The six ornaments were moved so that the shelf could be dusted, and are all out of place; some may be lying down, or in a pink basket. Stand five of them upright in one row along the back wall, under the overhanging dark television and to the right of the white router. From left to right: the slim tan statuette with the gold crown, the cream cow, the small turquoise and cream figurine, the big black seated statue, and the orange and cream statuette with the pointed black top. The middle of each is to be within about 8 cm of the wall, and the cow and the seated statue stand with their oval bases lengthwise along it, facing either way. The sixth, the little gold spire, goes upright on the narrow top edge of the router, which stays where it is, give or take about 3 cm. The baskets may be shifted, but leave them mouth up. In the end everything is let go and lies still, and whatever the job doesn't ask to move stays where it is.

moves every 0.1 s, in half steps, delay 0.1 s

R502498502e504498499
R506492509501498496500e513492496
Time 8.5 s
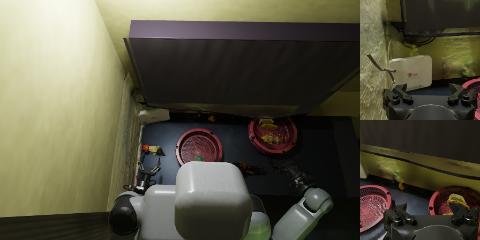C569 R621796323473559576594498534090e584777200 L457833329518526595598501481089e434762184

R511484516504496489500e530480488
R513476526505494485500e546468484
R512468534505492485500e560458483
R506462544507488482500e574448484
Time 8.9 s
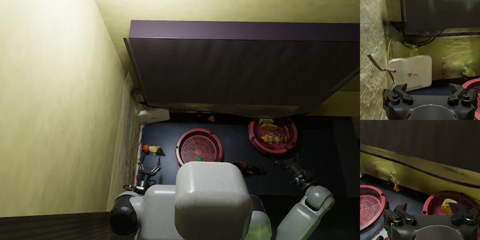C569 R624792327476558578593490536090e590773198 L457833329518526595598501481089e434762184

R499458553509486480500e583436485
R489458561509486482500e590424490
R474458568509484484500e595414499
R458462573510484488500e597406509
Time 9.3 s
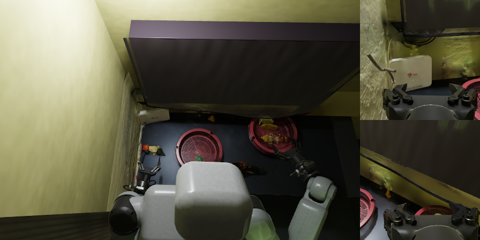C569 R624783339477554581588476541090e605760196 L457833329518526595598501481089e434762184

R443470575509484492500e600400523
R426484572506484497500e598396537
R415496570502486502500e593396552
R408512564499488506500e587398565
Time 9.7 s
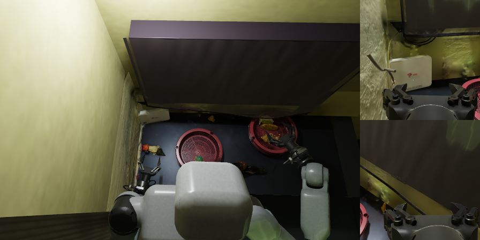C569 R612775357471547584584470545090e626739202 L457833329518526595598501481089e434762184

R404530556496492511500e577402579
R404550544492496514500e567410591
R406566531488500514500e559418601
R412584518482504513500e548430609
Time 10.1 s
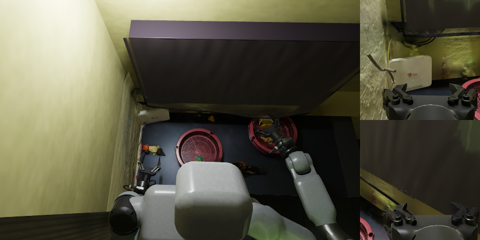C569 R597781368468545583587480545090e639722218 L457833329518526595598501481089e434762184

R418598505478506514500e537444615
R425606491476508513500e527458615
R435614477473510509500e518470611
R443614466473512507500e509480606
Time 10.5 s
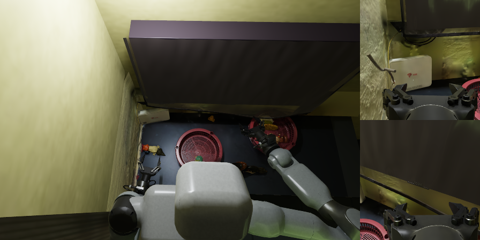C569 R586798369470552580592493539090e645713237 L457833329518526595598501481089e434762184

R451610456474512503500e503490597
R458602449476510500500e499498586
R464588450478508500500e495502574
R476566460482506499500e495502560
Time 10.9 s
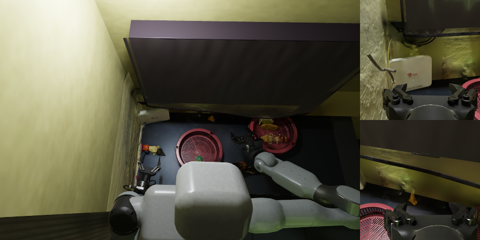C569 R579818361478565572596501529090e646711254 L457833329518526595598501481089e434762184

R481546471488504500500e496504543
R488530478492502499500e496504525
R492514489e498502511
R495502497
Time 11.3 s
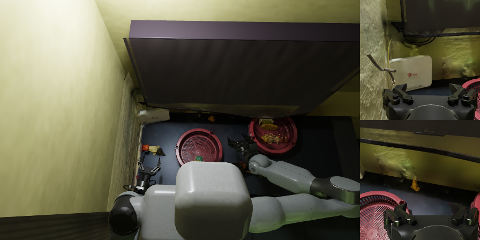C569 R577827356480571568597502526090e645711262 L457833329518526595598501481089e434762184

hold
hold
hold
R487520517502508502500
R474540535503514504500
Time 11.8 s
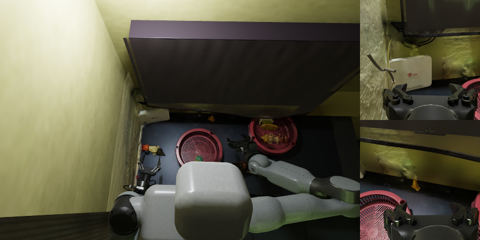C569 R577827357481570569597503524090e645712265 L457833329518526595598501481089e434762184

R458556538503510504500
R457556540503510504500
R456558538503512504500
R468534524502506502500
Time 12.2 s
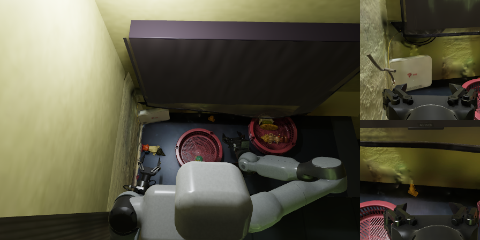C569 R572836365487568572599505512090e638718283 L457833329518526595598501481089e434762184

R467536522500506502500
R472544536503512504500
R459552544505512503500
R470536524502506502500
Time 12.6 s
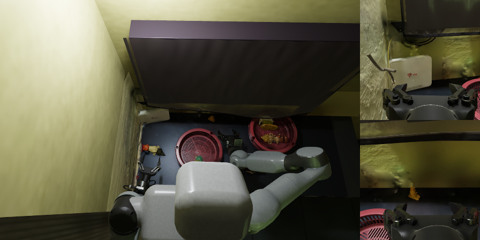C569 R567844372492566575600507504090e631726295 L457833329518526595598501481089e434762184

R468534524503506504500
R472542538503514506500
R461552544503516504500e448572528
R470532526502508502500e471554507
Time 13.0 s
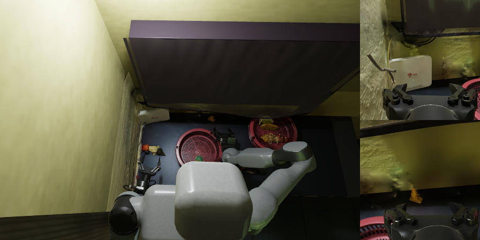C569 R562852379497564577600509496090e623735303 L457833329518526595598501481089e434762184

R469534522503508504500
R477540529503512504500
R467540532505512503500
R472532525505510503500e465554498
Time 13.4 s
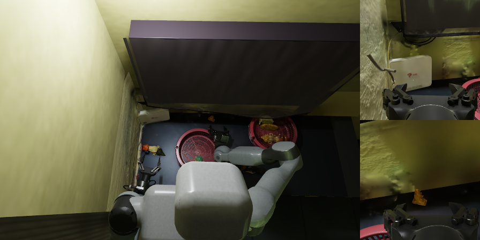C569 R557859384502563578599511489090e615745305 L457833329518526595598501481089e434762184

R480522514e483540487
R492520510
R495518515500504500500
R491514518
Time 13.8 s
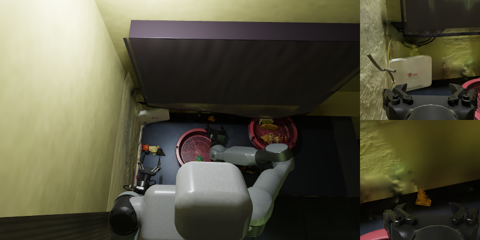C569 R554863388504562579598513485090e611752305 L457833329518526595598501481089e434762184

R490510514e492526487
R494510511500502502500e497526482
R501512506
R499510506
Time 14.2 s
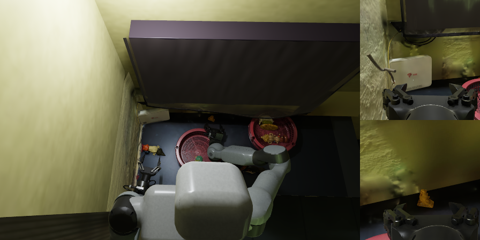C569 R553865390505561579598513483090e609756303 L457833329518526595598501481089e434762184

R495508507
R496508509502502500500
R497506507e496520487
R496502503e499516486
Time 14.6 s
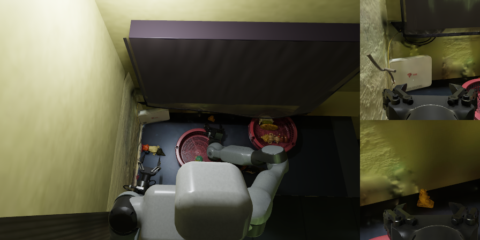C569 R552867392506561579598513483090e607758303 L457833329518526595598501481089e434762184

hold
R504502499
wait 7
R502518522500500500486
R501532538500502500486
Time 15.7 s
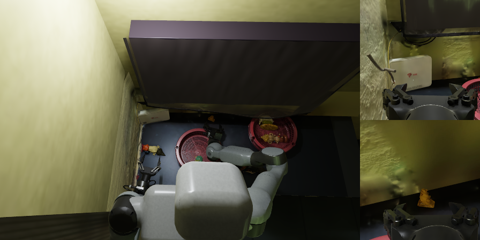C569 R552868393506561579598513482086e606760302 L457833329518526595598501481089e434762184

R501534540500502500490
R494520523
R497518517
R495518519
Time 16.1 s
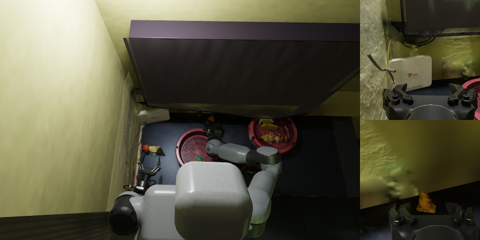C569 R553873400507561579597513482076e601763303 L457833329518526595598501481089e434762184

R497518519
R497514515e487516494
R498512511e488516492
R497512509
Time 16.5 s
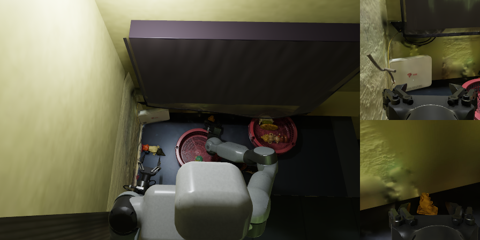C569 R553876403507561579597513481076e598765303 L457833329518526595598501481089e434762184

R497510509
R495508507
R497508507
R497508507
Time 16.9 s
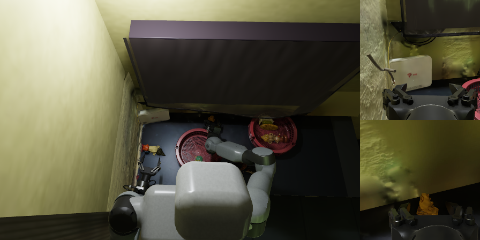C569 R553877404507561579597513482076e597766303 L457833329518526595598501481089e434762184

R497506505
R496502501
R496502499
hold
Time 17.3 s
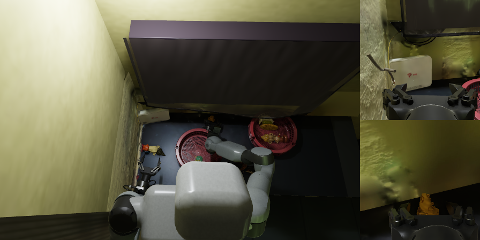C569 R553878405507561579597513482076e596767303 L457833329518526595598501481089e434762184

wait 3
R498500500498502500460
R498500500500502500460
R498498502500500500460
R500498502500500500460
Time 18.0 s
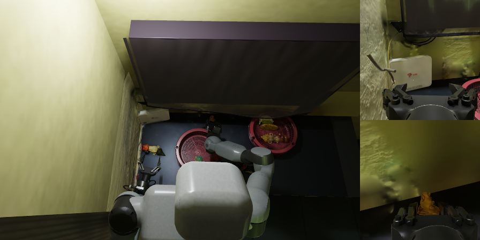C569 R552879405507561579597513481042e596767303 L457833329518526595598501481089e434762184

R502498502500500500463
R502498500500500500463
R502498500500500500463
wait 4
R492484499500498500490
R481468497
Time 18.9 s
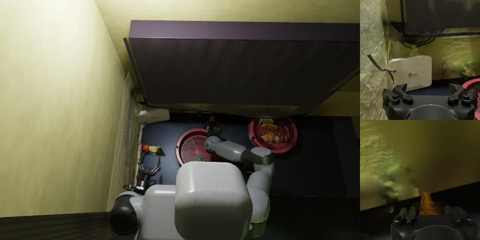C569 R552878405507561579597513481037e596767303 L457833329518526595598501481089e434762184

R458460495502492502490
R439462491502488502490
R445472488502488500490
R441470488502488500490
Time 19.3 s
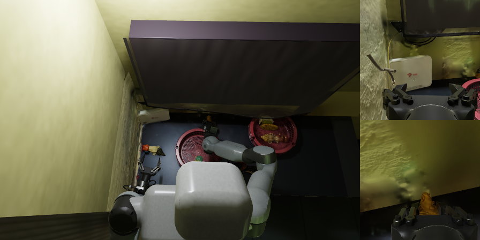C569 R544872403503561579598514486037e598764305 L457833329518526595598501481089e434762184

R436470485502488500490
R428466485502488502490
R450478491502490502490
R450476491502490502490
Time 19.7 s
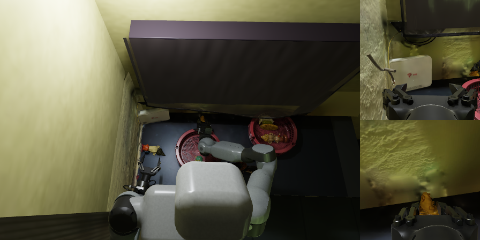C569 R533866400497560580599514493037e597763306 L457833329518526595598501481089e434762184

R443470488502490500490
R428464485502486502490
R448474491500490502490
R453476490500492500490
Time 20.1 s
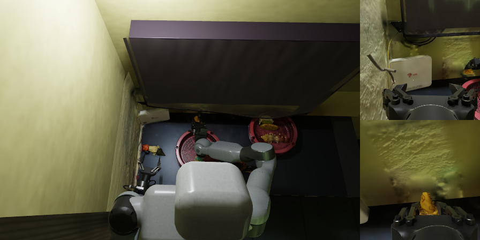C569 R522861397491559580599514501037e596761308 L457833329518526595598501481089e434762184

R443470488502490500490
R424464483502486502490
R447474489502490502490
R450474491502490502490
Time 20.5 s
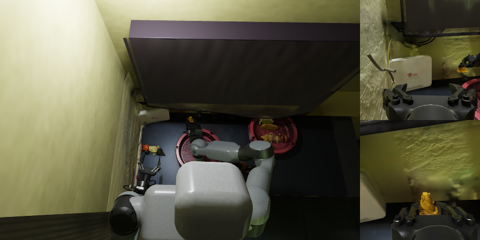C569 R512856395486559579599514507037e594760310 L457833329518526595598501481089e434762184

R443472488502488500490
R426464487502486502490
R448474491502490502490
R448474495502490500490
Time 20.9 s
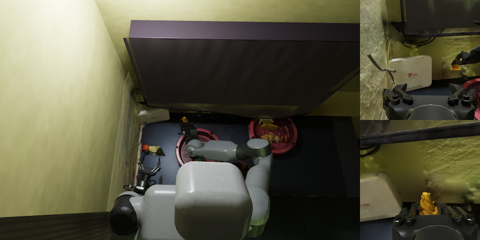C569 R500850392479558579598515515037e591759313 L457833329518526595598501481089e434762184

R440472495502488500490
R424462496502486502490
R449474497502490502490
R451474509502490502490
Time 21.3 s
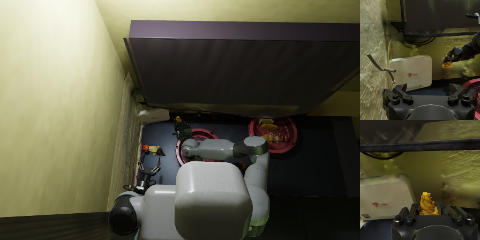C569 R490846391474558577597514522037e588758315 L457833329518526595598501481089e434762184

R442470517502488500490
R435464524504486501490
R437462534505486503490
R446466540502488502490
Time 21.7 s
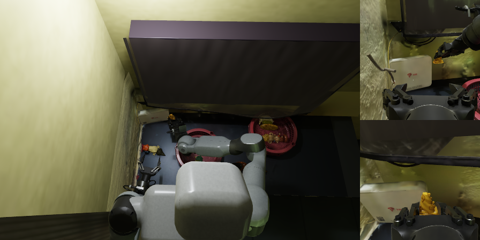C569 R479841394467557575594514531037e584756318 L457833329518526595598501481089e434762184

R451466543502490500490
R463474531502492500490
R470482528502492502490
R474488527502494502490
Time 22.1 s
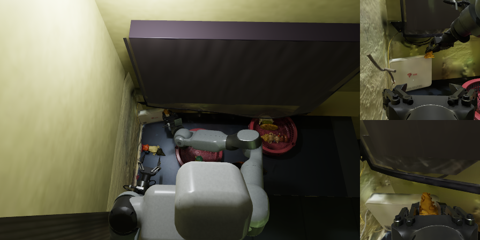C569 R471836400461557573592514538037e579753322 L457833329518526595598501481089e434762184

R479488528502496500490
R477488520502496500490
R483490517502496502490
R486492513
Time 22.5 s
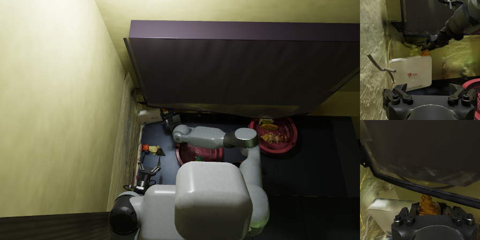C569 R467835404458556572590514541037e576752323 L457833329518526595598501481089e434762184

R492494512
R490498510500498500490e497510494
R491502508e497512492
R493506507
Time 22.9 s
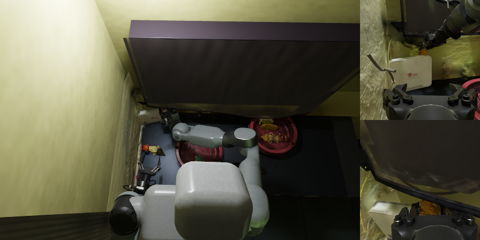C569 R466834406458556572590513542037e575752323 L457833329518526595598501481089e434762184

R491508506500498500490
R491504506
R494502503
R496502499
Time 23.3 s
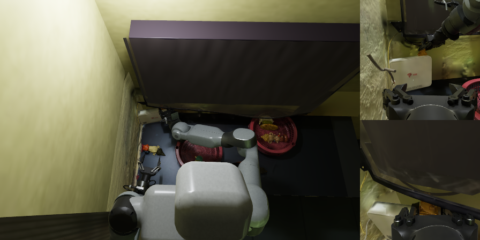C569 R465835407458556571589513543037e574753323 L457833329518526595598501481089e434762184

hold
hold
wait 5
R500498502500498502520
R500498502500498502520
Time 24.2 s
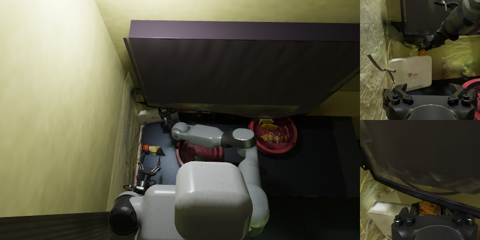C569 R464835407457556571589514543038e574753323 L457833329518526595598501481089e434762184

R505500503500500500517
R504500501500502500505
hold
hold
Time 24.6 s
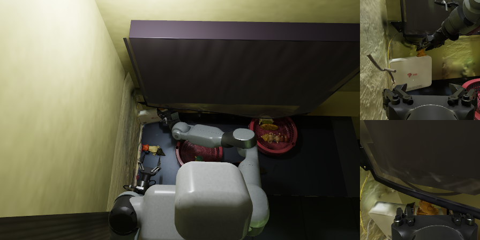C569 R464835407456555571589514544055e574753322 L457833329518526595598501481089e434762184

hold
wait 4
R513502473500496498531
R525502447502494498531
R527504448502494498522
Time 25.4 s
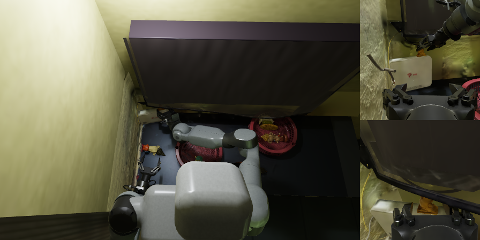C569 R465835404456555571588514545073e576753322 L457833329518526595598501481089e434762184

R520516443501486494506
R513522437503476491500
R509518452503480493500
R506522456503480491500
